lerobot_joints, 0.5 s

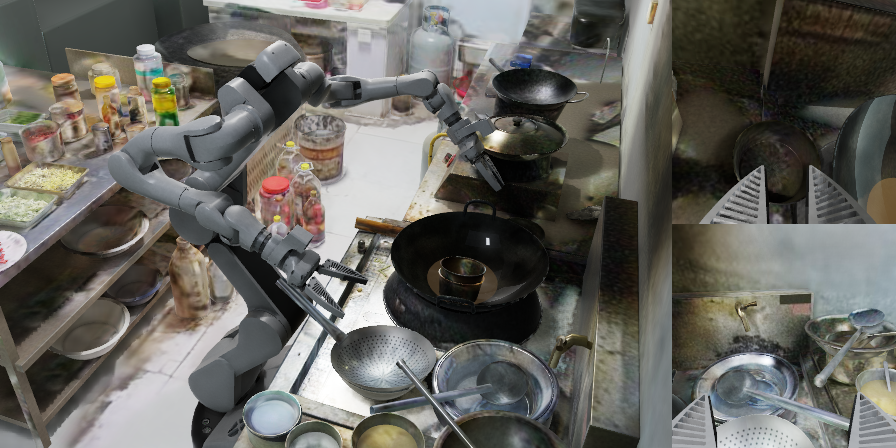R joints -127 3 8 -164 6 -17 5, 355 -258 267, 94 0 -34, -1 -100 -2, 119. L joints 76 57 -40 -102 -65 61 -15, 520 516 199, 71 -17 -69, -2 -98 22, 34. Base. Camera 839 -1376 1310, -35 75 -56, 90 43 0
{"right_j1.pos": -126.8, "right_j2.pos": 3.1, "right_j3.pos": 7.6, "right_j4.pos": -163.9, "right_j5.pos": 6.2, "right_j6.pos": -17.2, "right_j7.pos": 4.7, "right_grip.pos": 99, "left_j1.pos": 76.2, "left_j2.pos": 57.4, "left_j3.pos": -40.3, "left_j4.pos": -101.7, "left_j5.pos": -64.5, "left_j6.pos": 60.5, "left_j7.pos": -15.2, "left_grip.pos": 28, "forward.pos": 0.0, "left.pos": 0.0, "turn_left.pos": 0.0}

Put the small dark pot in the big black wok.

{"right_j1.pos": -126.8, "right_j2.pos": 3.1, "right_j3.pos": 7.6, "right_j4.pos": -163.9, "right_j5.pos": 6.2, "right_j6.pos": -17.2, "right_j7.pos": 4.7, "right_grip.pos": 99, "left_j1.pos": 72.8, "left_j2.pos": 53.1, "left_j3.pos": -34.5, "left_j4.pos": -97.9, "left_j5.pos": -66.2, "left_j6.pos": 56.6, "left_j7.pos": -3.7, "left_grip.pos": 33, "forward.pos": 0.0, "left.pos": 0.0, "turn_left.pos": 0.0}
